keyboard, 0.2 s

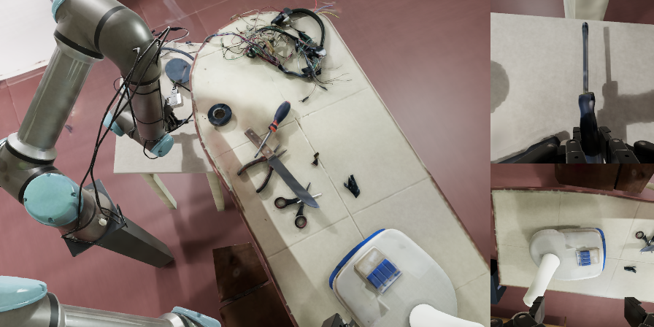R 195 715 -75, 42 87 25, -55 2 84, 87. L -264 1389 626, 21 98 3, 15 0 -99, 24. Camera 1149, 0 95 32, 100 0 0

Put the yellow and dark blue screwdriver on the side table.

L> f1 x24
